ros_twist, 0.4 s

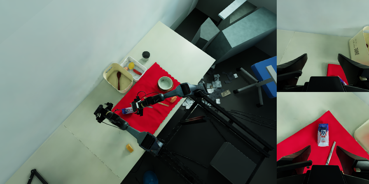R 335 175 90, 33 41 -85, 79 -62 1, 81. L 505 363 202, 66 9 -74, 13 -99 -1, 100. Camera 195 311 1376, 16 -20 -97, -77 -64 1

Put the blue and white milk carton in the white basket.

right_twist: {linear: {x: 0.016, y: 0.026, z: -0.057}, angular: {x: 0.00, y: 0.00, z: 0.00}}
right_gripper: {position: 0.081}
left_twist: {linear: {x: 0.000, y: 0.000, z: 0.000}, angular: {x: 0.00, y: 0.00, z: 0.00}}
left_gripper: {position: 0.100}
